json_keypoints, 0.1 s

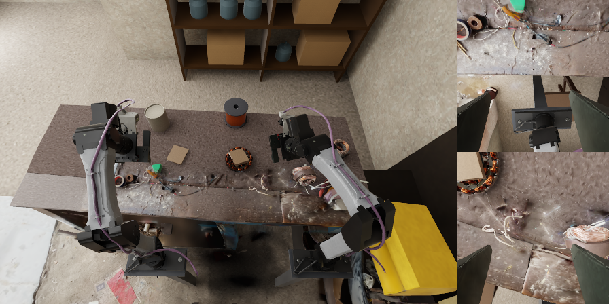R 354 -174 205, 56 18 -81, 25 -97 -5, 87. L 273 353 304, 45 -2 -89, -1 -100 2, 87. Camera -141 23 995, 54 2 -84, 1 -100 -2
{"right": {"points": [286.0, -196.0, 301.5, 340.4, -122.4, 207.2, 366.9, -225.9, 202.4]}, "left": {"points": [218.6, 356.2, 411.4, 272.3, 299.9, 305.6, 273.4, 406.9, 303.2]}}

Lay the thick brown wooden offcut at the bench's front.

{"right": {"points": [295.0, -174.3, 283.5, 349.6, -100.8, 189.2, 377.9, -203.9, 185.8]}}
